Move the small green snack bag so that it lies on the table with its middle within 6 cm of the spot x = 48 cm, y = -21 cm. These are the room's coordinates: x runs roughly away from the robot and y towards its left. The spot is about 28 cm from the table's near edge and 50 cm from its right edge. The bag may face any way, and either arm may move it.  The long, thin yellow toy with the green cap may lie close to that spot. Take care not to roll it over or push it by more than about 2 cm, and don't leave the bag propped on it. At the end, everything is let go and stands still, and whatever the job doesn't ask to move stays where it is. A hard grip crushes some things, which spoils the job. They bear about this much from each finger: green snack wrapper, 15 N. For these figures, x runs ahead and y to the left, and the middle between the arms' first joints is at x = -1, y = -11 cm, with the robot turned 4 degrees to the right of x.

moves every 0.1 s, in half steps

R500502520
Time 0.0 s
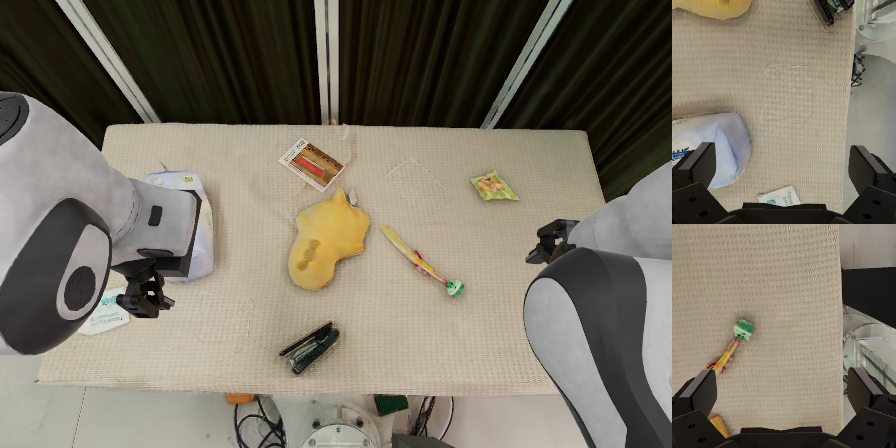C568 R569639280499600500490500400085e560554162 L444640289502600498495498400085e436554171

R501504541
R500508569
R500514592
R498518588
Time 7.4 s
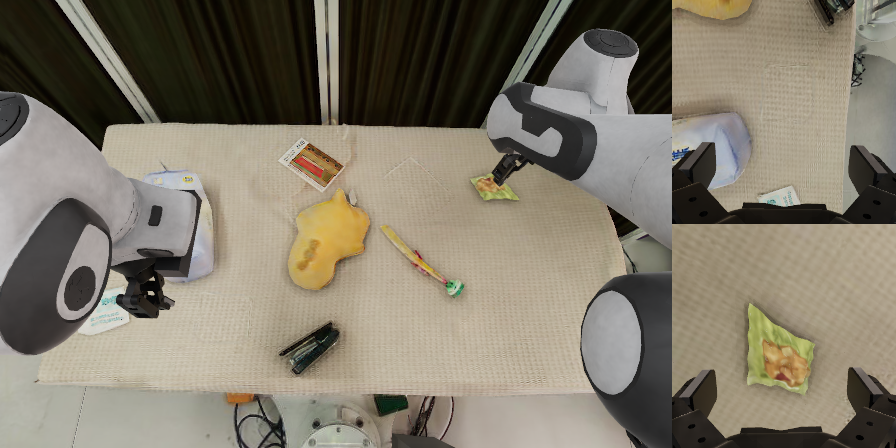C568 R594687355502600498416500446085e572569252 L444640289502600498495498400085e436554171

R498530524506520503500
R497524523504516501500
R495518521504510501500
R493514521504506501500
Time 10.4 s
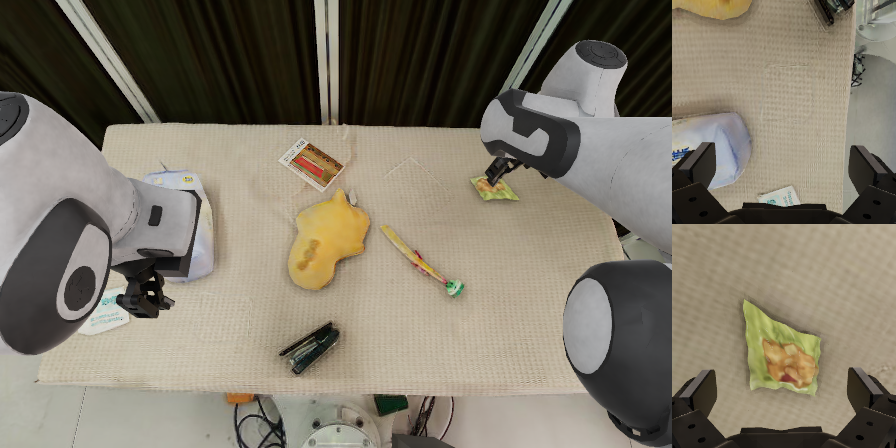C568 R594694357501600499412500453085e571573256 L444640289502600498495498400085e436554171

R491588508
R491582511
R493570513
R496556513503502500500
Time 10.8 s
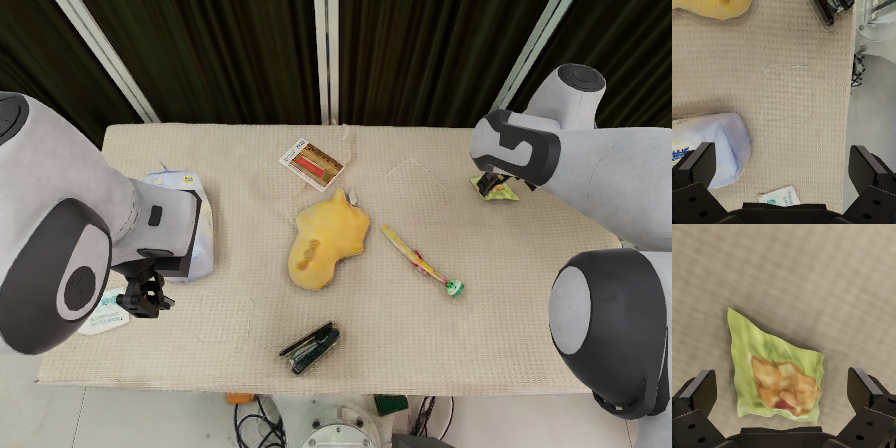C568 R593703356501600498412500453085e571577259 L444640289502600498495498400085e436554171

R497544514
R497536514
R497528514
R497528514
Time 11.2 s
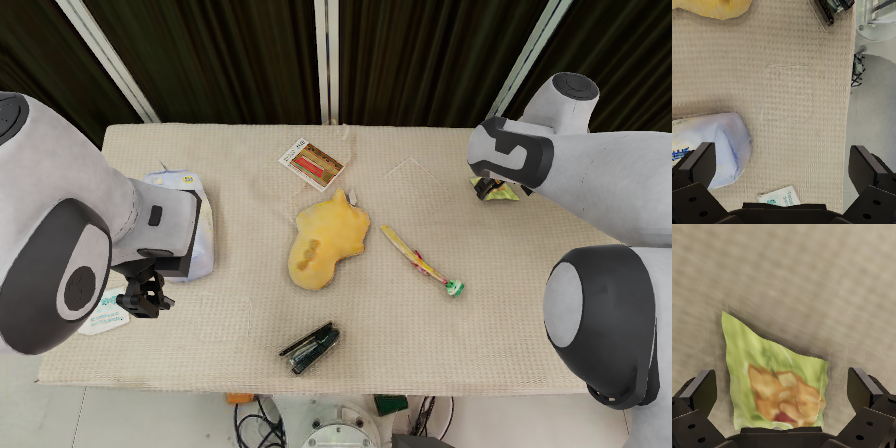C568 R593708356501600499411500454085e571579261 L444640289502600498495498400085e436554171

R497530514
R497532514
R497532514
R497528514
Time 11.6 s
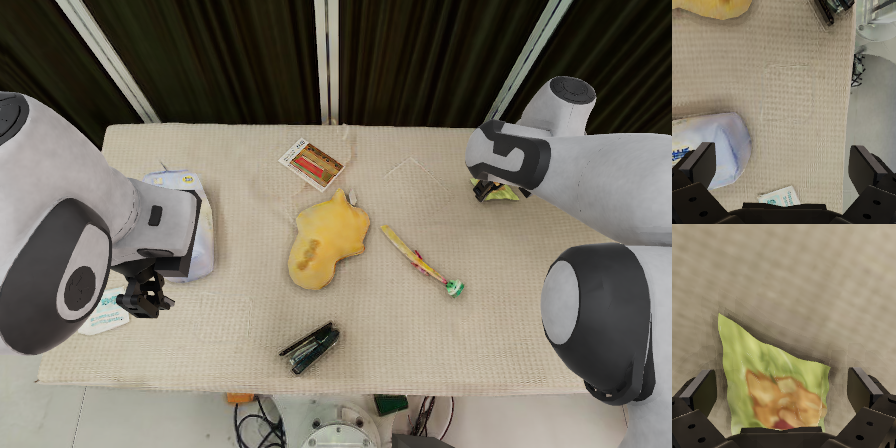C568 R593710356501600499411500454085e571580262 L444640289502600498495498400085e436554171

R497524514
R495518515
R497516517
R497516517
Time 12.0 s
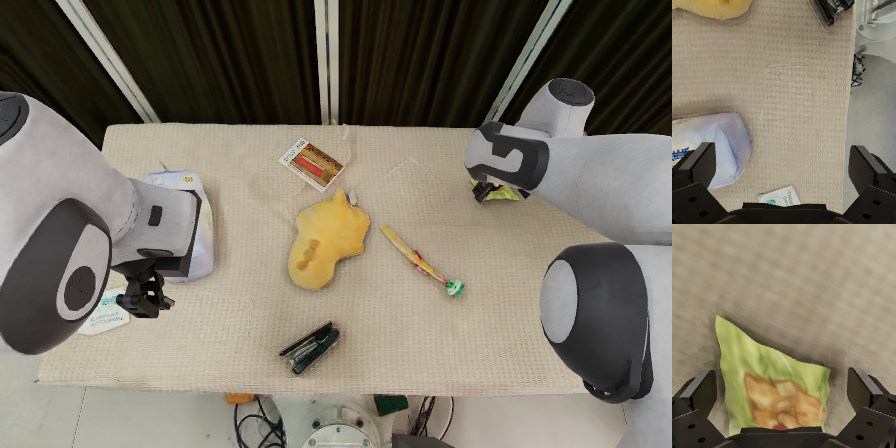C568 R593711356501600499411500454085e571580262 L444640289502600498495498400085e436554171

R498516516
R498514516
R501512513
R501506510
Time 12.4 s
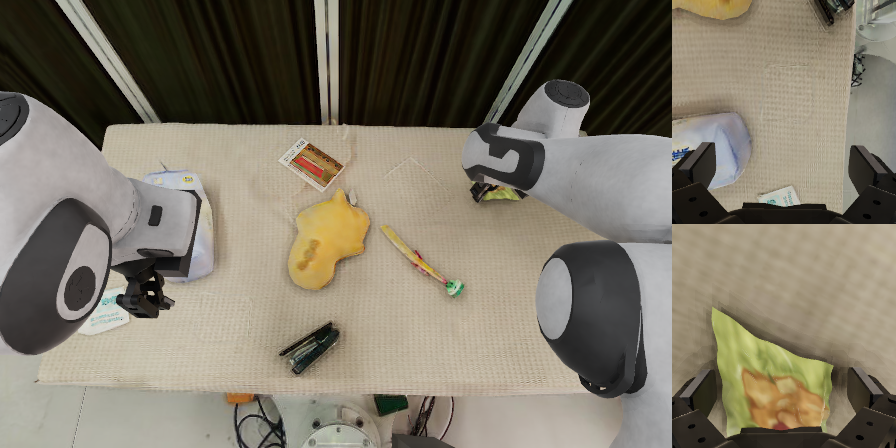C568 R592712357501600499411500454085e571582263 L444640289502600498495498400085e436554171

R503502506
hold
hold
R500496497
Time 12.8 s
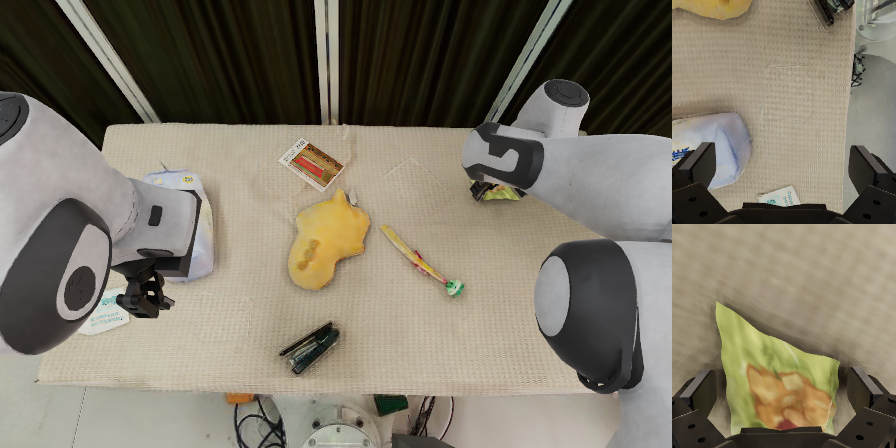C568 R593713358501600500411501454085e571583264 L444640289502600498495498400085e436554171

R499498496
R499498496
R499498496
R499498496
R499498496
R499498496
R499498496
R499498496
R500498494
R500498494
R500498494
R500498494
R500498494500500500478
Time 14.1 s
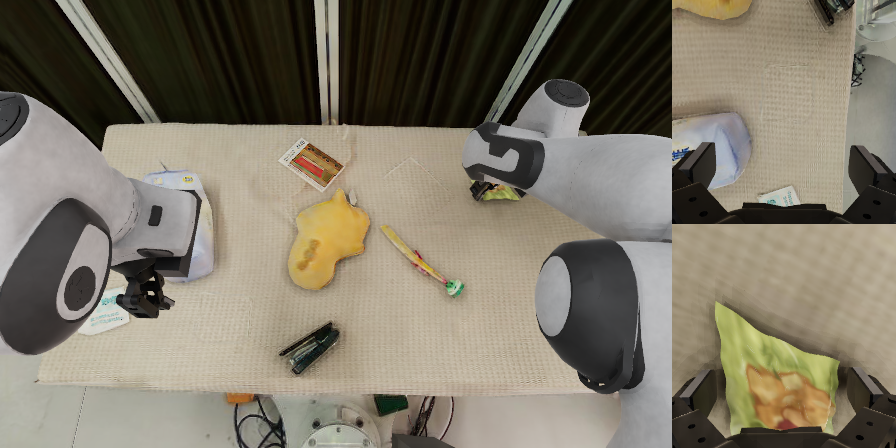C568 R593713358500600500411500454084e571582264 L444640289502600498495498400085e436554171

R500498497500500500478
R500496497500500500479
R500498497500500500493
R499504496
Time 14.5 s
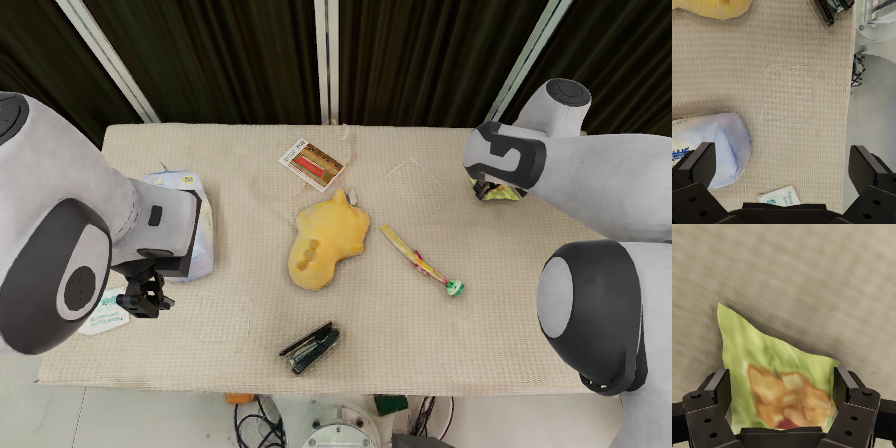C568 R593712358500600500411500454063e571582263 L444640289502600498495498400085e436554171

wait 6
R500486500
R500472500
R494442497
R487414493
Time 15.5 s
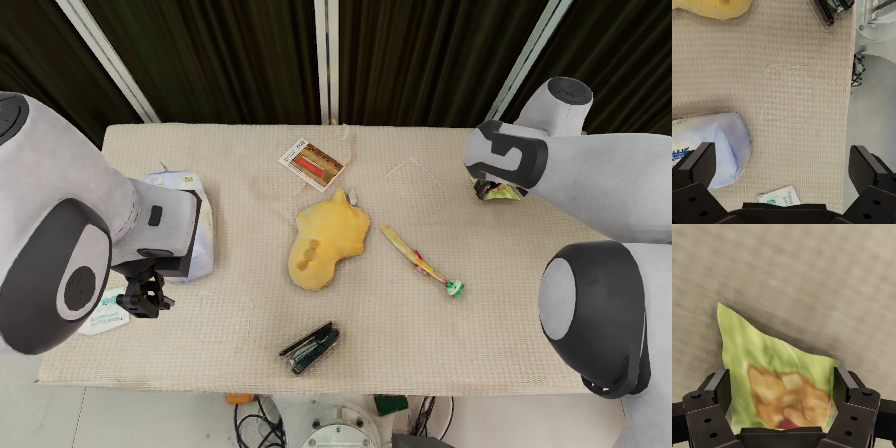C568 R593710358500600500411500454063e571580262 L444640289502600498495498400085e436554171

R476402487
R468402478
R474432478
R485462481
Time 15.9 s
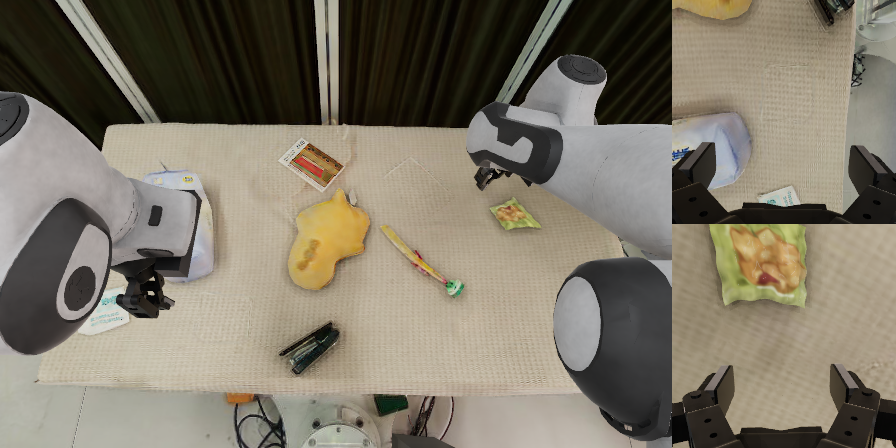C568 R588697357499600501411499453063e570573257 L444640289502600498495498400085e436554171

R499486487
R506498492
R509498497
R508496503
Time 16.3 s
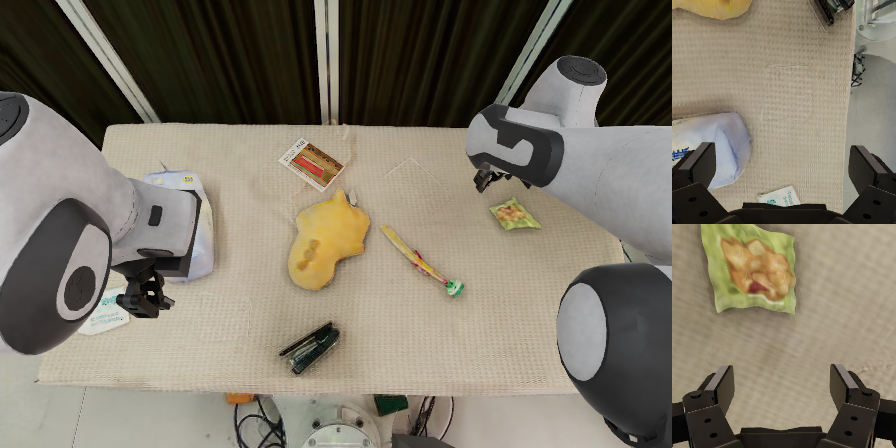C568 R588697355499600500411499454063e569572255 L444640289502600498495498400085e436554171

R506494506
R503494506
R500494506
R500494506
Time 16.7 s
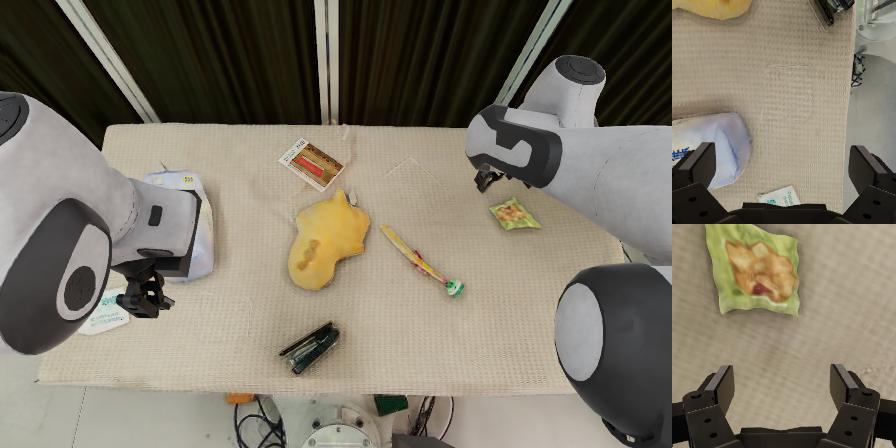C568 R588697355500600500411500454063e569572255 L444640289502600498495498400085e436554171

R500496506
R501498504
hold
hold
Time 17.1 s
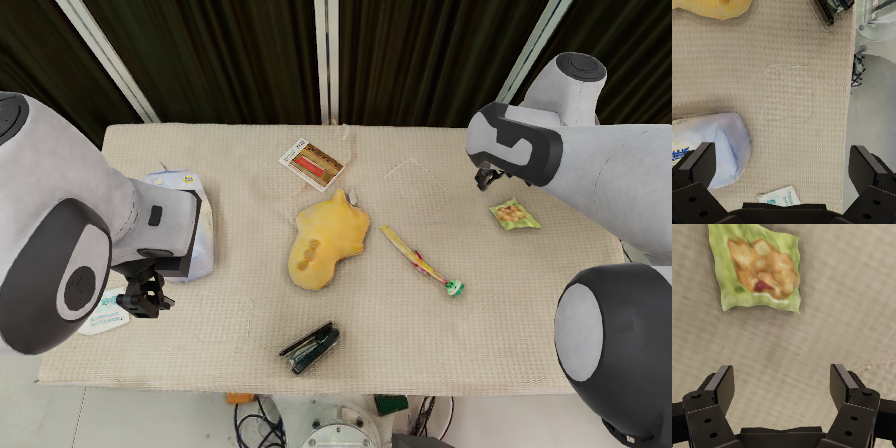C568 R588696355501600500411500454063e569572255 L444640289502600498495498400085e436554171

hold
hold
R512506486500496500522
R526508472500492500522
R543512450500490500521
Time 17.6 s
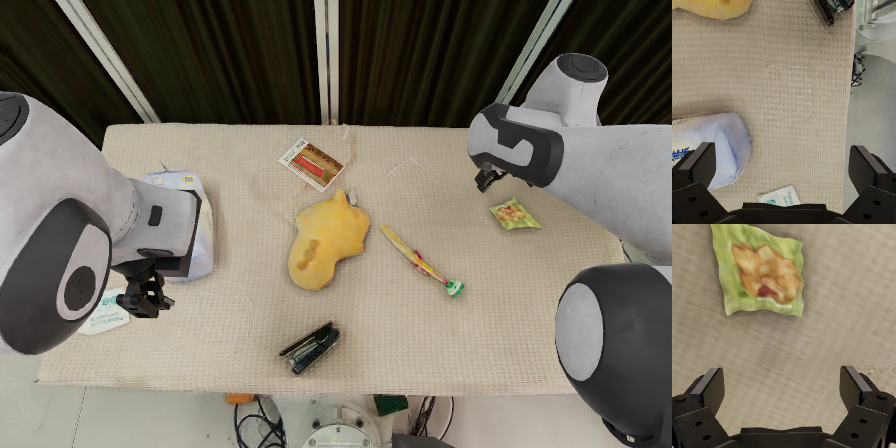C568 R590696354501600499411501454080e569572255 L444640289502600498495498400085e436554171

R558514430501488501509
R552508436503488503500
R546520436503486503500
R538528441504486501500
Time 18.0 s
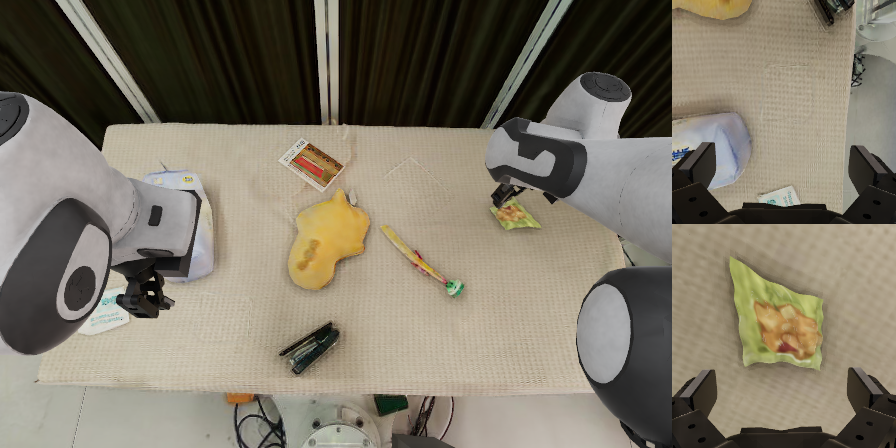C568 R599699346501600497413500451085e572570253 L444640289502600498495498400085e436554171

R529536447504486501500
R518530461504488501500
R508530473506492503500
R502530487506492503500
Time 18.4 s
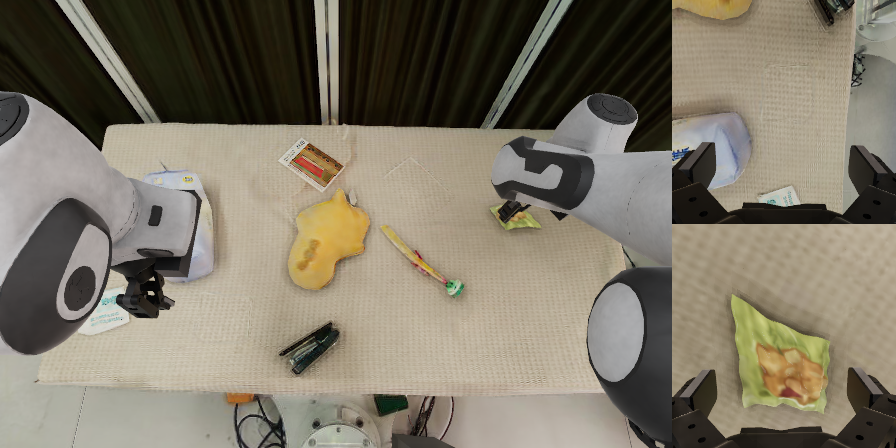C568 R602704341501600497414500449085e573570253 L444640289502600498495498400085e436554171

R497532494506494503500
R497536497506494503500
R497538500506494503500
R496532501506494503500
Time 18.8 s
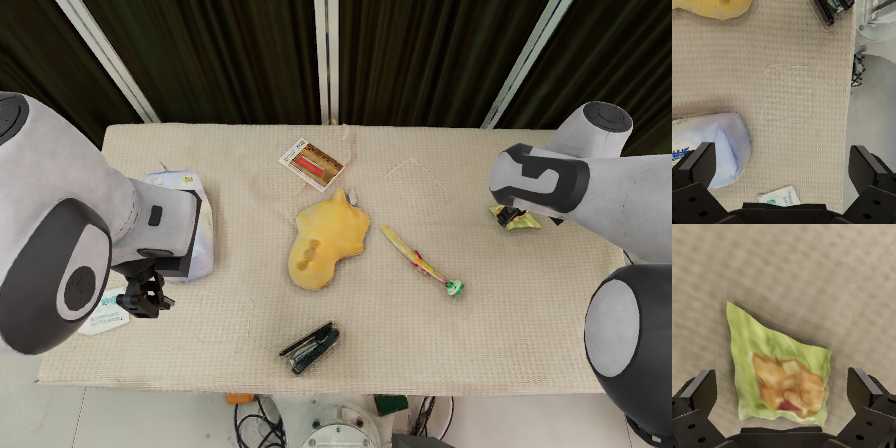C568 R602707340502600497414500449085e574571254 L444640289502600498495498400085e436554171

R496532501506494503500
R494530503506494503500
R494530503506494503500
R494528503506494503500
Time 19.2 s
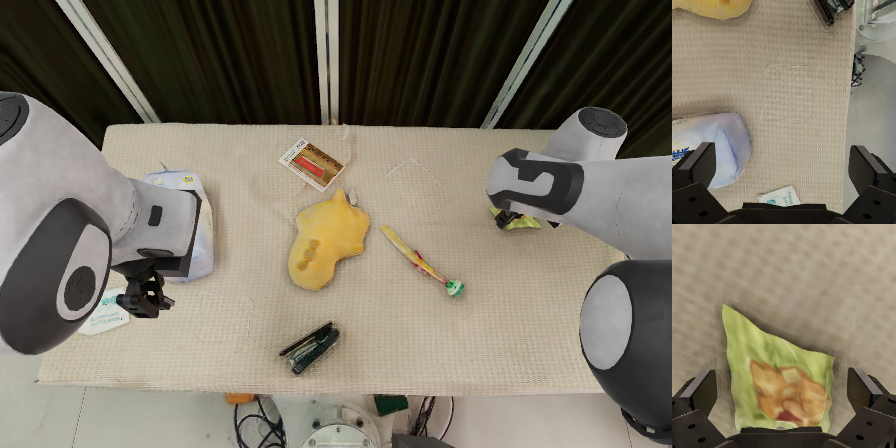C568 R602710339502600497414501448085e574572255 L444640289502600498495498400085e436554171

R494524503504494504500
R496518504504494504500
R496514504507494504500
R497512506507494504500
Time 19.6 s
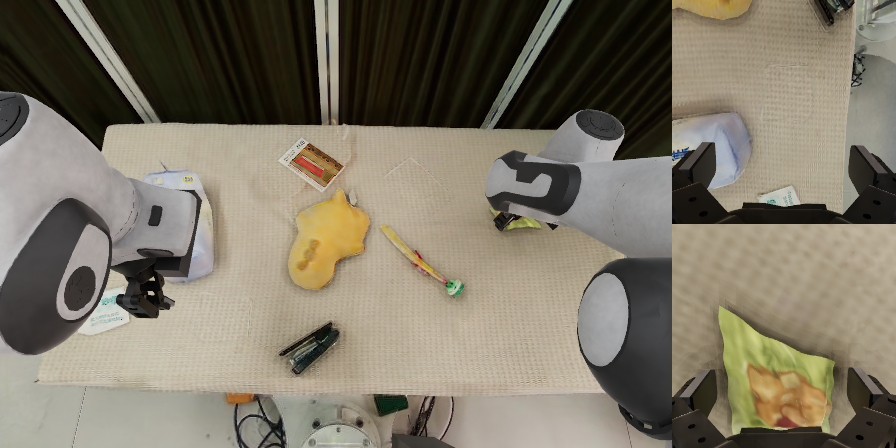C568 R602711339502600497415501448085e574573255 L444640289502600498495498400085e436554171

R496512504507496504500
R496512501504498504500
R496510499
R497506500
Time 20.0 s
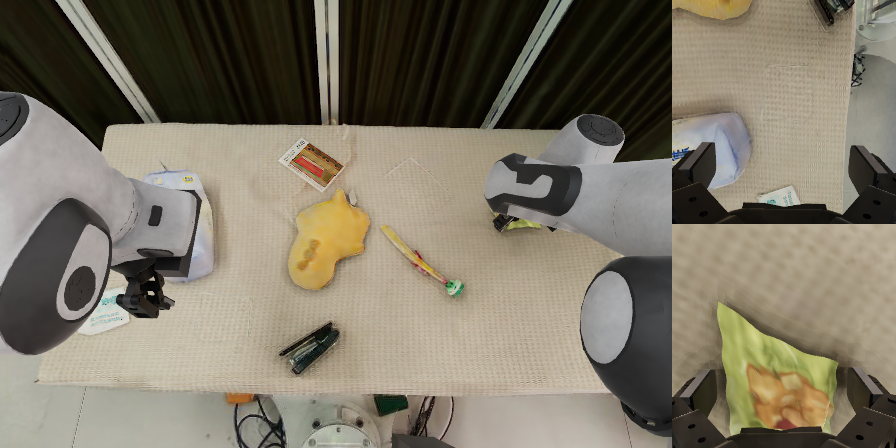C568 R602712340501600499416500446085e575573256 L444640289502600498495498400085e436554171

hold
hold
hold
hold
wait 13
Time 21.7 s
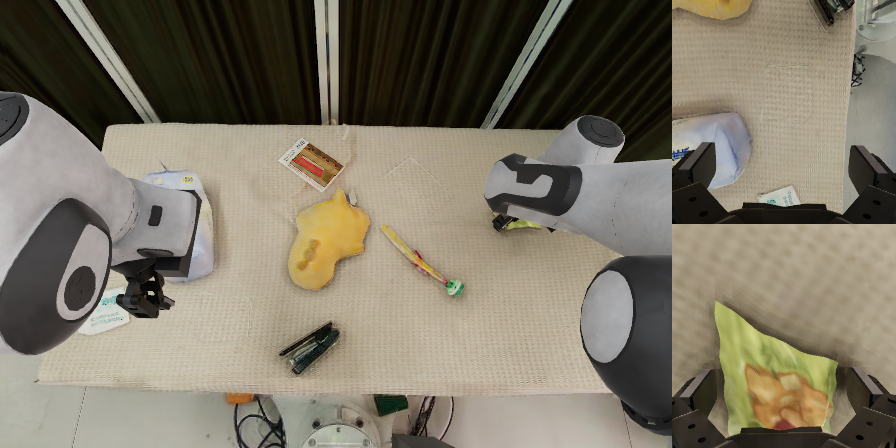C568 R601713340500600500415500447085e575573256 L444640289502600498495498400085e436554171

R500498500500500500478
R500498500500500500478
R500498500500500500479
R500498500500500500493
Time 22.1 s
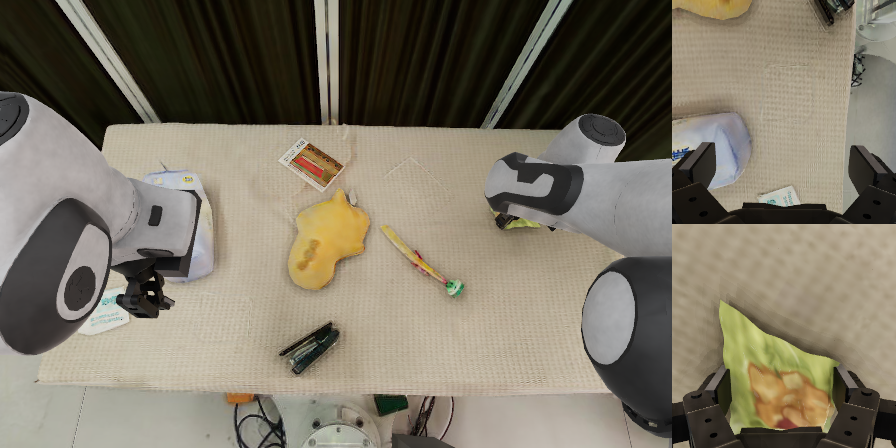C568 R601712340500600500415500447063e575573256 L444640289502600498495498400085e436554171

R500504497
R500504497
R500504497
R500504497
R500504497
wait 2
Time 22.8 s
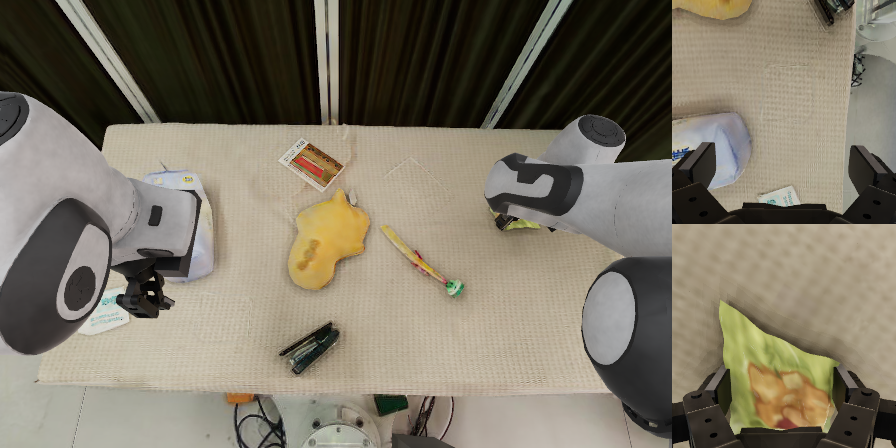C568 R601712340500600500415500447063e575573255 L444640289502600498495498400085e436554171

R501488501
R501472501
R494442500
R489414497
R476400493
R465398487
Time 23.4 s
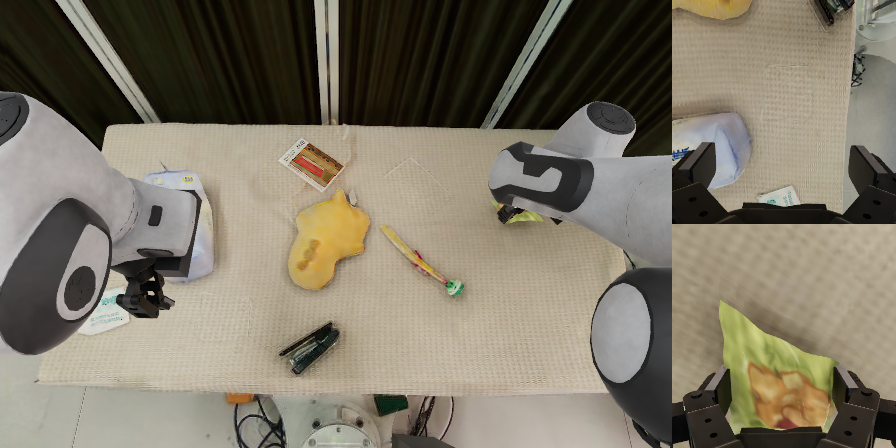C568 R600704341499600501416500446063e574569252 L444640289502600498495498400085e436554171

R471426481
R482456478
R495480480
R503492483496504496500
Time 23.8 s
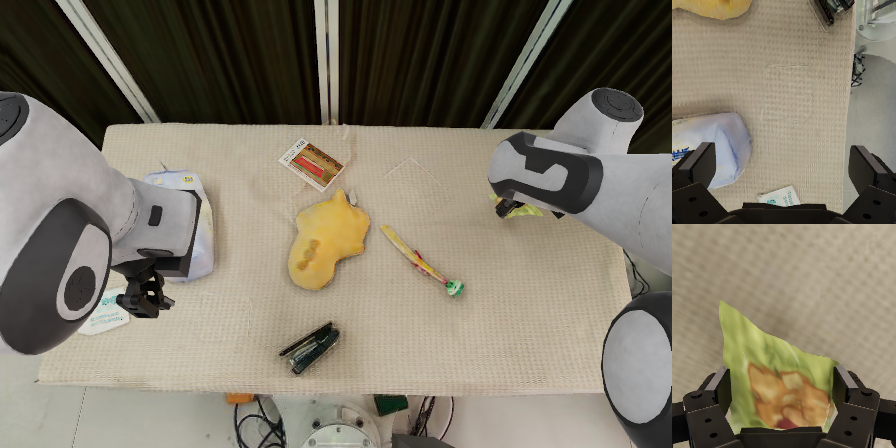C568 R596697340499600501416499445063e572565248 L444640289502600498495498400085e436554171

R506494486496504496500
R504492490
R501490496
R500490497
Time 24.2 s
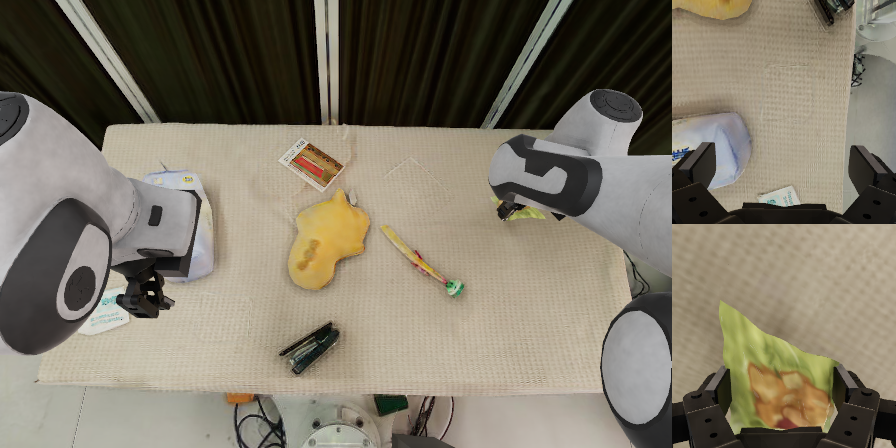C568 R597697339500600499415500447063e572565247 L444640289502600498495498400085e436554171

R499492499
R500496497
hold
hold
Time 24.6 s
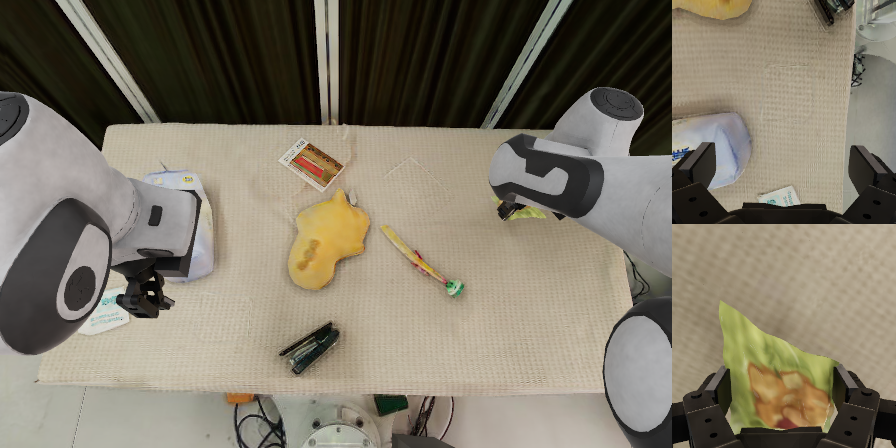C568 R597696339501600499416500447063e571564246 L444640289502600498495498400085e436554171

hold
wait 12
R480502497501494501500
R462502489501488501500
R434500480501484501500
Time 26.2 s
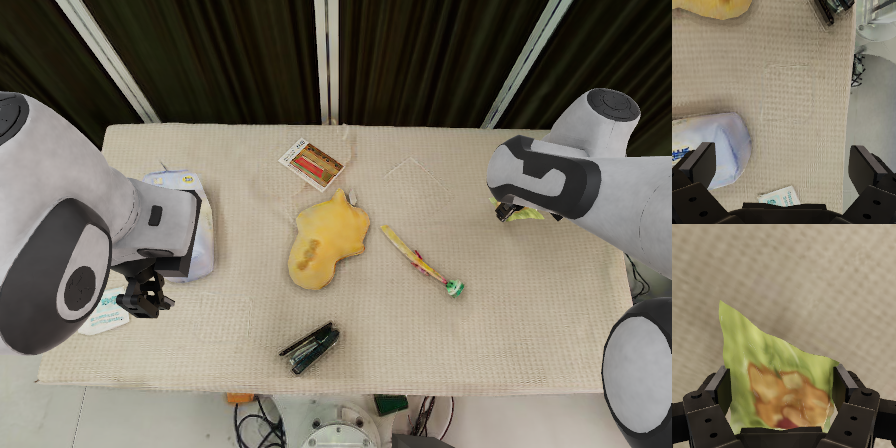C568 R596696338501600499416500446063e571564247 L444640289502600498495498400085e436554171

R413498470501482501500
R418494470503484500500
R417490466503486500500
R417490463503488500500
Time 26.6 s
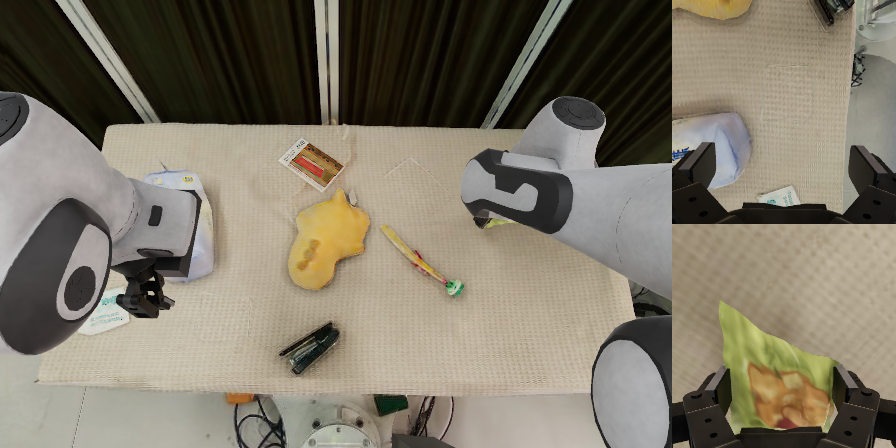C568 R584697335501600499421500439063e568562245 L444640289502600498495498400085e436554171

R416490462503488500500
R409490460503488500500
R406490460503490500500
R406492460503490500500
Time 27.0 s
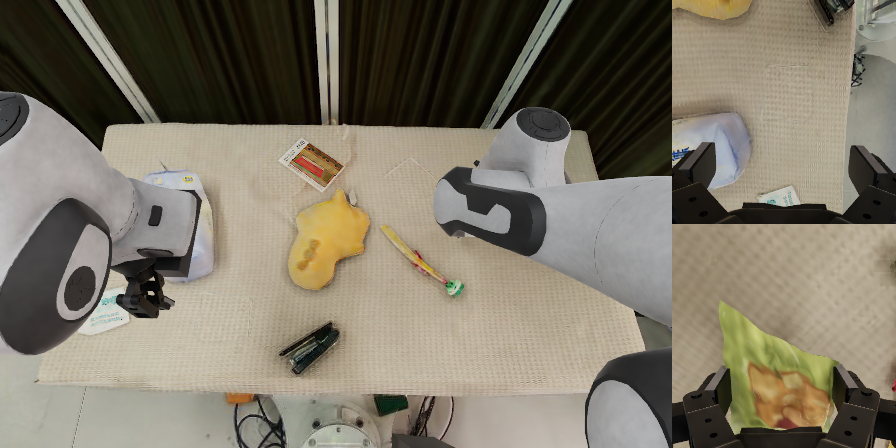C568 R571697331501600499425500433063e564560241 L444640289502600498495498400085e436554171

R407492462503490500500
R409492460503490500500
R410492462501490501500
R410492462501490501500
